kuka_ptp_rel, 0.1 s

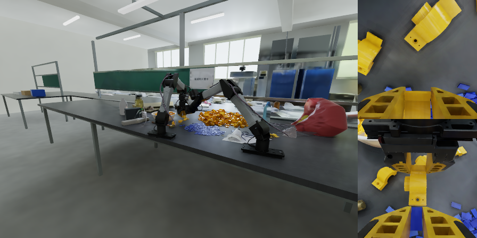R joints 61 135 110 -14 5 3, 323 245 114, 45 64 -62, 82 -57 1, 10. L joints 2 117 92 -69 3 -53, 374 315 72, -6 -5 -100, 82 -58 -2, 25. Camera -863 -227 373, 88 41 -24, 42 -91 0

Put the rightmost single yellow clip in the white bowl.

R: PTP_REL {A1 -0.01, A2 0.28, A3 0.63, A4 -0.33, A5 -0.01, A6 -0.01}
R: GRIP(4.6)
L: PTP_REL {A1 0.00, A2 0.09, A3 -0.05, A4 -0.05, A5 0.00, A6 0.09}
L: GRIP(14.3)
